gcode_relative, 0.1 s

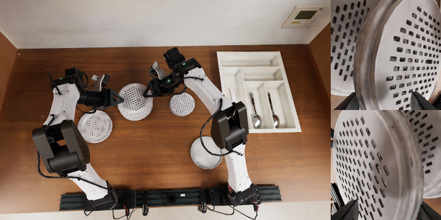R 404 85 149, -15 73 -66, 37 -58 -73, 47. L 378 214 145, 14 -74 -66, -11 -68 73, 42. Camera 35 45 931, 36 -3 -93, -3 -100 2

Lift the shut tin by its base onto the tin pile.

T1 G91 G1 X2.6 Y2.8 Z-1.7 A-0.1 B0.1 C0.3 S45.8
T2 G91 G1 X2.7 Y2.7 Z-1.9 A0.0 B0.0 C0.0 S42.1
